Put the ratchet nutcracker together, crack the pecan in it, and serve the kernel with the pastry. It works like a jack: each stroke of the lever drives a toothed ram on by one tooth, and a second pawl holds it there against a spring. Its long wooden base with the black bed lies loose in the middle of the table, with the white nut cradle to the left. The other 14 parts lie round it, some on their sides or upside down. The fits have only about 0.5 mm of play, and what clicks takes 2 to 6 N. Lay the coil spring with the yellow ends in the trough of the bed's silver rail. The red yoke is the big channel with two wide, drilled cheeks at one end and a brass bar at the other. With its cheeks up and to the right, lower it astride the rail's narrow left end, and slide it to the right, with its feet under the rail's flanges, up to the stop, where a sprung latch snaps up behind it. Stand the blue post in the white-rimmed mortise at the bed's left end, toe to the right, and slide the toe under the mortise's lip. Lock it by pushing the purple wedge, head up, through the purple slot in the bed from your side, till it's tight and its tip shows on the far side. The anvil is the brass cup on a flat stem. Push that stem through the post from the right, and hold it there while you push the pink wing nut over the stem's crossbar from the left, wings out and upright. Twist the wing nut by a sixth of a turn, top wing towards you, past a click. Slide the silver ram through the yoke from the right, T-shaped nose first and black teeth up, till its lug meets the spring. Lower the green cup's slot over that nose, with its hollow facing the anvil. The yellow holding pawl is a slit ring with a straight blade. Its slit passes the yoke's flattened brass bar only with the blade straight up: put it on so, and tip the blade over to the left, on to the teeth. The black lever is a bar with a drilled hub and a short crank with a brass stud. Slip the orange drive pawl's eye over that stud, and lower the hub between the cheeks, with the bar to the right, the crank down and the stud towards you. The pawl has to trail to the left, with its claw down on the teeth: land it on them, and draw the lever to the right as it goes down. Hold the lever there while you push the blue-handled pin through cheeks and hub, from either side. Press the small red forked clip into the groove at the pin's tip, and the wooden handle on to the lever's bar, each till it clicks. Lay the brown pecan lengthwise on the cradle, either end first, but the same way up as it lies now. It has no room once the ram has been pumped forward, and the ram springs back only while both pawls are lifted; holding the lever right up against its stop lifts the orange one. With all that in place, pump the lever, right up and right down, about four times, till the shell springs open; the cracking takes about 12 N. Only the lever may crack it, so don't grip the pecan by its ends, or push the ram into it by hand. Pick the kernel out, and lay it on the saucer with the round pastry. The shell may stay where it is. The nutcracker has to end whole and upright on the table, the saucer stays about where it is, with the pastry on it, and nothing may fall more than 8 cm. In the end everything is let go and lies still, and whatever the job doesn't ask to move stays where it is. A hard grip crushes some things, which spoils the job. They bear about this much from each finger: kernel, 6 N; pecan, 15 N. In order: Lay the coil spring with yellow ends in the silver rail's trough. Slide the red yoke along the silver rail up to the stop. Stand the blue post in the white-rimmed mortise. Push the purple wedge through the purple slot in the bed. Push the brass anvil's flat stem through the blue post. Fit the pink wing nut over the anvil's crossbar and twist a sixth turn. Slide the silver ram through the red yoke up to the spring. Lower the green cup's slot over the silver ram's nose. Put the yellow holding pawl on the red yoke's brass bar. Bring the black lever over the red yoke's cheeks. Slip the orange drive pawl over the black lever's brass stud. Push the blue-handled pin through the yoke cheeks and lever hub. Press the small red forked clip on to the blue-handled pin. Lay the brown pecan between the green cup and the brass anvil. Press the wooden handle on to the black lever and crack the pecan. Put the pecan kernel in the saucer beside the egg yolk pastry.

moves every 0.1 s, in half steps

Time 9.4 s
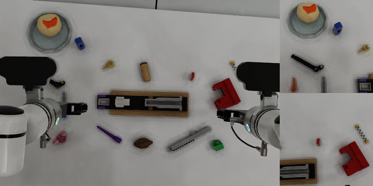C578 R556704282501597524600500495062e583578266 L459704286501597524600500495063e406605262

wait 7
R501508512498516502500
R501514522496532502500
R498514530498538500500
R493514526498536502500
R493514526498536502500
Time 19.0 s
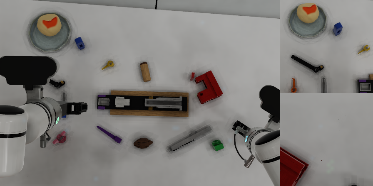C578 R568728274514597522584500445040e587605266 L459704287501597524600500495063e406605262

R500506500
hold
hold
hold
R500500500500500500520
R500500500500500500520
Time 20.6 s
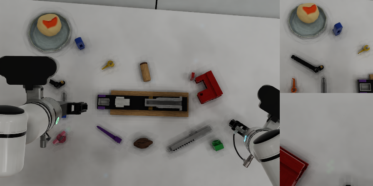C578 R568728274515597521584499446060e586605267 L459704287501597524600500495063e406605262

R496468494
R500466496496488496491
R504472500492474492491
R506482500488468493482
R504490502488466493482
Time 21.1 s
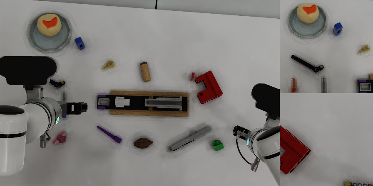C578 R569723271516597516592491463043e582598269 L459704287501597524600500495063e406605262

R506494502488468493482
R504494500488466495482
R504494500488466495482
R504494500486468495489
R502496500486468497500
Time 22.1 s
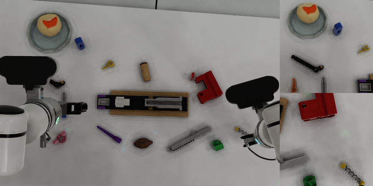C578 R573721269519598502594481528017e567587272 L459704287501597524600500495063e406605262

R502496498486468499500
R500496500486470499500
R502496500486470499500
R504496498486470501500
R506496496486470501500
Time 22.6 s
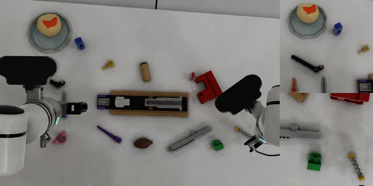C578 R574720268521598495579487560017e566587272 L459704287501597524600500495063e406605262

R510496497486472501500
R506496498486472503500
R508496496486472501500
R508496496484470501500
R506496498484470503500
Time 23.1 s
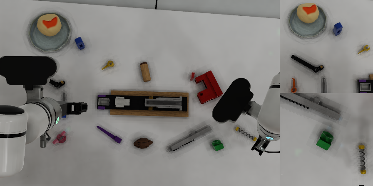C578 R576720267522597487557498582017e574589271 L459704287501597524600500495063e406605262

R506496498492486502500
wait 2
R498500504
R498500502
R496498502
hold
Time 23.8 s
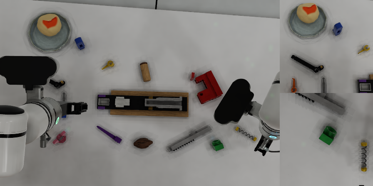C578 R576719267522597486555500584017e575590271 L459704287501597524600500495063e406605262

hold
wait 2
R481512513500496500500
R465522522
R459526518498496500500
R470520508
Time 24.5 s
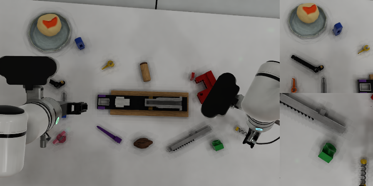C578 R570723272522597487553499585017e572594271 L459704287501597524600500495063e406605262

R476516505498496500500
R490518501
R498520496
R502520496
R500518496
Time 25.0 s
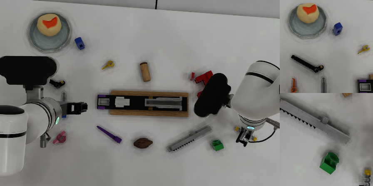C578 R568727273522597487552500586017e570599271 L459704287501597524600500495063e406605262

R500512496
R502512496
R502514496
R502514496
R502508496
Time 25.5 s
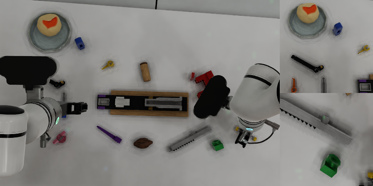C578 R568729272522597487552500586017e570601271 L459704287501597524600500495063e406605262

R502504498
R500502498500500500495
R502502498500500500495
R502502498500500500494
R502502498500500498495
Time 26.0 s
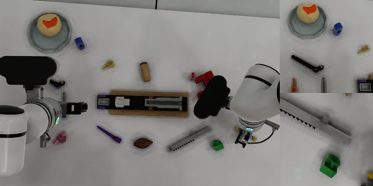C578 R568729272522597487552500585011e570601271 L459704287501597524600500495063e406605262

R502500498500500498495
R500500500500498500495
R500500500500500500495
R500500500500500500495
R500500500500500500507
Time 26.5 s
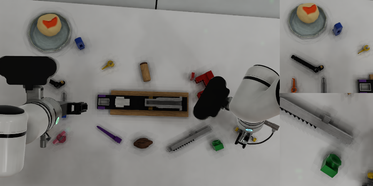C578 R568729272523597487551500586008e570601271 L459704287501597524600500495063e406605262

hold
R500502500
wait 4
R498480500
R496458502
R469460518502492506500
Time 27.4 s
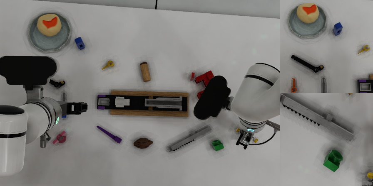C578 R567725272522597487551500586008e571598271 L459704287501597524600500495063e406605262

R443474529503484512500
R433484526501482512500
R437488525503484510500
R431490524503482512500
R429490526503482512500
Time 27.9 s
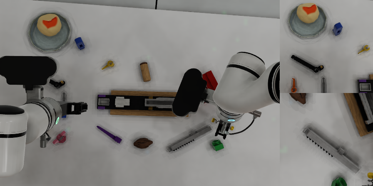C578 R551722278513599491536503593008e568597272 L459704287501597524600500495063e406605262

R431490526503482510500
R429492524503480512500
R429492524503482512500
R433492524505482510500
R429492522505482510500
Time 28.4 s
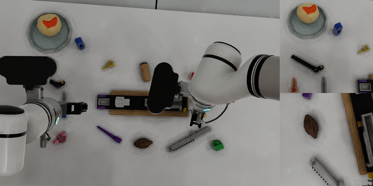C578 R534720285505600496520503598008e564599272 L459704287501597524600500495063e406605262

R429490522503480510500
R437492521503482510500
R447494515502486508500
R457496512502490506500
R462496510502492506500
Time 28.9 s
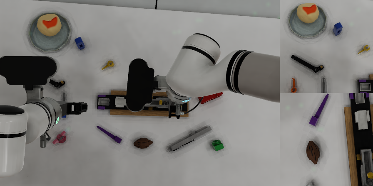C578 R520718290498600499508502600008e559602272 L459704287501597524600500495063e406605262

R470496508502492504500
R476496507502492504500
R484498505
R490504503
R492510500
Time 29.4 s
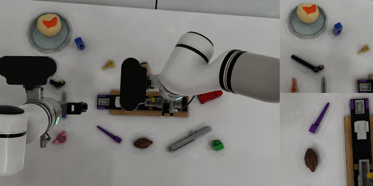C578 R516718291496600500504500600008e557603271 L459704287501597524600500495063e406605262

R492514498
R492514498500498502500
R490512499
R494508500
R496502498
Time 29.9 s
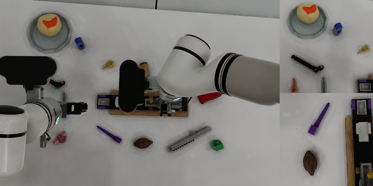C578 R515721292495600500503500600008e556605271 L459704287501597524600500495063e406605262

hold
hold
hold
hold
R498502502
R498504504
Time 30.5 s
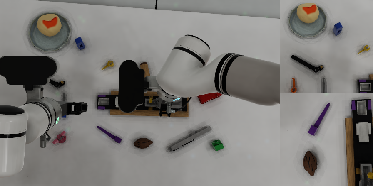C578 R515721292495600500503500600008e556606271 L459704287501597524600500495063e406605262

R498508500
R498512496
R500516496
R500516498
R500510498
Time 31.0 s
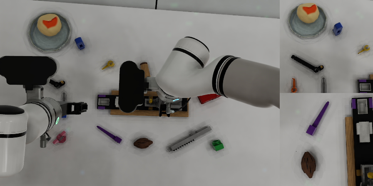C578 R515724292495600500503500600008e555608270 L459704287501597524600500495063e406605262

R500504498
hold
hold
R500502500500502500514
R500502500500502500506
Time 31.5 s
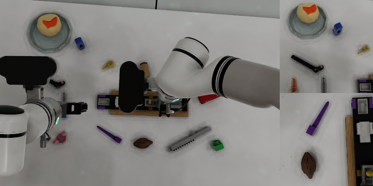C578 R515724292495600500504500600013e555608270 L459704287501597524600500495063e406605262

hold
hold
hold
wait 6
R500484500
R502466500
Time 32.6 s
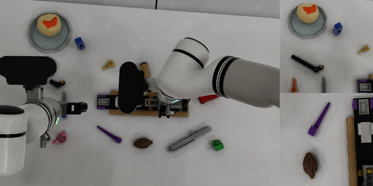C578 R515722291495600499504501600014e556607271 L459704287501597524600500495063e406605262

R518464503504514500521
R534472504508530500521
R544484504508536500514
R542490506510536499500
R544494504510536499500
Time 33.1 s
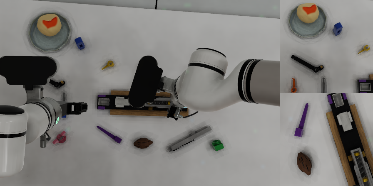C578 R523718290496600507532495594034e563599272 L459704287501597524600500495063e406605262

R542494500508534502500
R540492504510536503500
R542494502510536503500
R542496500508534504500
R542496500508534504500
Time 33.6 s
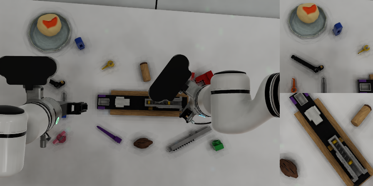C578 R533717289496599515562490578034e570595272 L459704287501597524600500495063e406605262

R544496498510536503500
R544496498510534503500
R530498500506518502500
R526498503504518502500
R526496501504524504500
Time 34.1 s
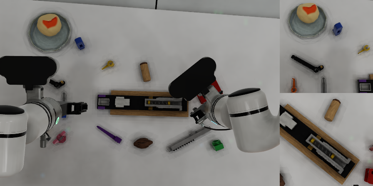C578 R540717288497598522580489560034e577595270 L459704287501597524600500495063e406605262

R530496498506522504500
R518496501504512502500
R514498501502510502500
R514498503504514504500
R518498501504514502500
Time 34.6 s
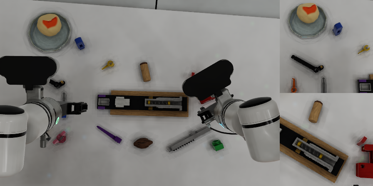C578 R544717288498597525587490548034e583597269 L459704287501597524600500495063e406605262

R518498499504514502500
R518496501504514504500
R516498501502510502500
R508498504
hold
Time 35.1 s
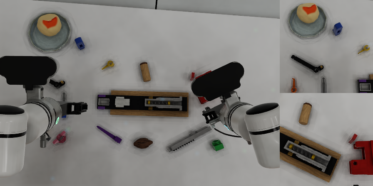C578 R547717288498596527591490541034e586598267 L459704287501597524600500495063e406605262

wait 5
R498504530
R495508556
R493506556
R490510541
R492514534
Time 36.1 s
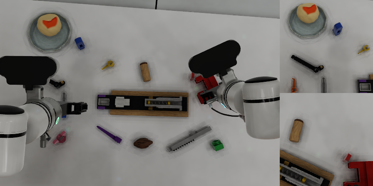C578 R546718300498596528591490541034e582598269 L459704287501597524600500495063e406605262

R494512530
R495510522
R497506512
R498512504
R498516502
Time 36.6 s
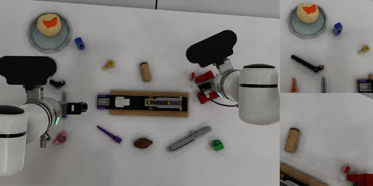C578 R545720305498596528591490541034e579599270 L459704287501597524600500495063e406605262

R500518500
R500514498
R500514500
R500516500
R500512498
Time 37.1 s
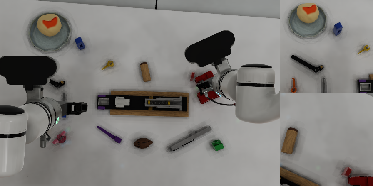C578 R545723306498596528591490541034e578602270 L459704287501597524600500495063e406605262

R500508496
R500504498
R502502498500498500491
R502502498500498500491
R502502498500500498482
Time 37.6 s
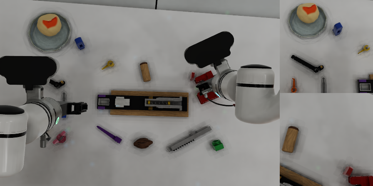C578 R545724305498596528591490541027e578603270 L459704287501597524600500495063e406605262

R502502498500500498482
R500500498500500500483
R500500498500500500491
R502502498500500500491
R500502500500500500491
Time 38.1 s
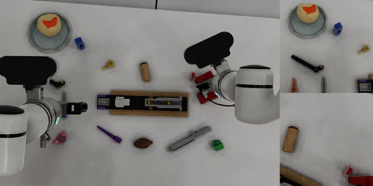C578 R545724305498596528591490541026e578602270 L459704287501597524600500495063e406605262

R502502500
hold
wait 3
R500482498 L520490499497510490473
R500460498 L538478498497520480473
R494436502498500504490 L538474500497520478482
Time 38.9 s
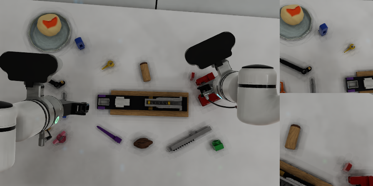C578 R545720303498596526590491542027e579599269 L465701286512597522598491485039e403602260

R488424505498500506490 L532478498497518482496
R490430505498502506490 L526482501499514484500
R484434501497500510490 L526482501499514484500
R478430493493500514490 L528482501499514484500
R476434493493502514490 L528482501499514484500
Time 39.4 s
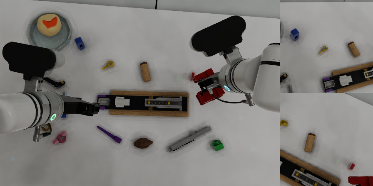C578 R541703301489597521590501543027e585587267 L473697286529594518592477470037e399595257

R469450488487502521490 L532480498501516480500
R461462478483500527490 L538474500503520476500
R457476474480504531490 L524482501518552493500
R456488470480502529490 L506492506536580508500
R456496468478504529490 L505492510543590512500
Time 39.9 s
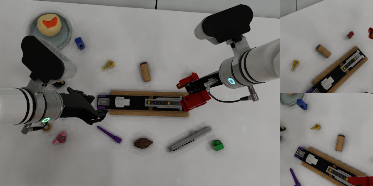C578 R530696295466594506586528543027e594590263 L478694284541590514564482425037e400588257

R452500464478502529490 L503492510543588514500
R452502464478502529490 L507490510543588514500
R452502464476500529490 L504496504543590514500
R450502465476500529490 L500500500539588514500
R448504463478500531490 L498504496539588516500
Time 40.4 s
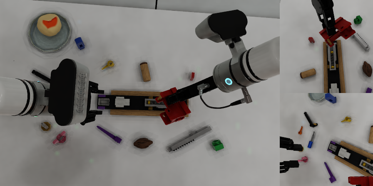C578 R519696288444582489575556536027e596605261 L479692286542589516483525404037e402586259

R448514461478498531490 L496504492539588516500
R450524465476498529490 L498504494541590516500
R465516474485500517490 L516504497526558499500
R479502485492500506490 L536502496509532481500
R494496500 L544504492501518474500
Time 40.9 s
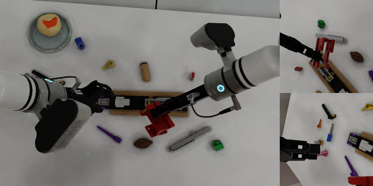C578 R512700282432571478565571528026e592617259 L484692287552584514437548439037e400594257

R496496504 L545506488501516474500
R494496500 L541506486501516476500
R496496502 L535504488501514480500
R498498502 L527504489499510484500
L518502491499506490500
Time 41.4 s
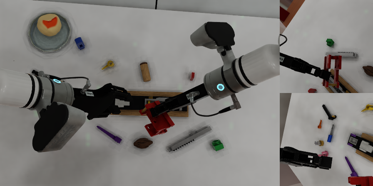C578 R511699282432570478564571528026e592617259 L492692285567574508439561449037e398608253

L514502493500504492500
L516500497502506492500
L516502497501506490500
L516500495501506490500
L516502493502504492500
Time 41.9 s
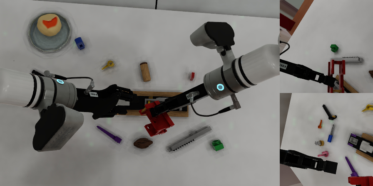C578 R511699282432570478564571528027e592617260 L496692285573568507442567454037e399614251

L516500495502504492500
L510502497500504494500
L504502498
L502500496
hold
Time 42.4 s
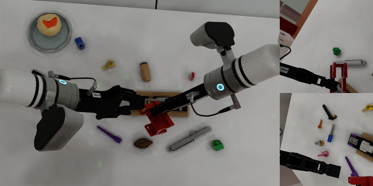C578 R511699282432570478564571528027e592617260 L498693285575566505443569455037e400618250

hold
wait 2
L510510499500498500500
L520520499
L522518497498498498500
L520514501
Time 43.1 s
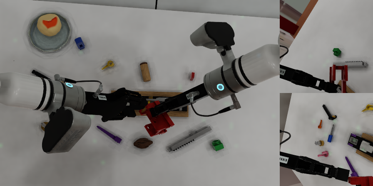C578 R511699282432570478564571528027e592617260 L501696284575566506444569454037e401620250

L516512503
L516510501
L514510501
L510508501
L510508503
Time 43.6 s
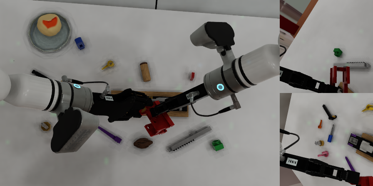C578 R511699282432570478564571528027e592617260 L504698284575565506444568453037e403622251

L512508503
L510506501
L506504502
hold
L502500502502500500491
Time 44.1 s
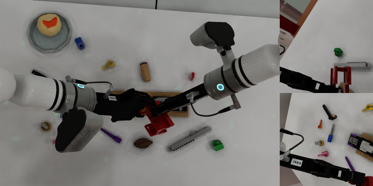C578 R511699282432570478564571528027e592617260 L505699285575565506444569453035e405624252

L502500500502500500491
L500500500500500500482
L498500500500500500482
L500500500500500500483
L500500500500500500491
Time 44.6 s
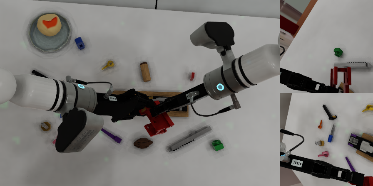C578 R511699282432570478564571528027e592617260 L505699284575565506444569454027e405624252

L500500500500500500491
L500500500500500500491
hold
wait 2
R500500500500500500514
R500500500500500500506
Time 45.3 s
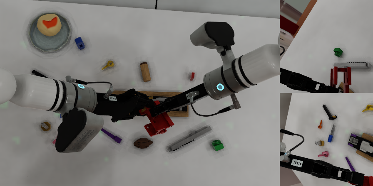C578 R511699282432570478564571528031e592617260 L505699285575565506444569454027e405624252

hold
hold
hold
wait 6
R514484505 L494506504490490509490
R531468510 L488512507479480515490
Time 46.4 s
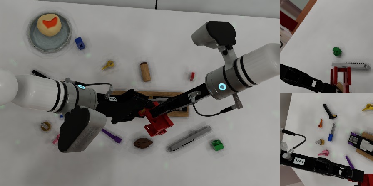C578 R513698282432570478564571528033e593616259 L504700284573569505445563446027e405622253

R541454518510496503511 L487510515481478517490
R543448518518490505511 L487510515483478517490
R535466514524486505508 L489510513483478519490
R527484513528482505500 L487510515483476519490
R520496507528480505500 L489508517487476517490
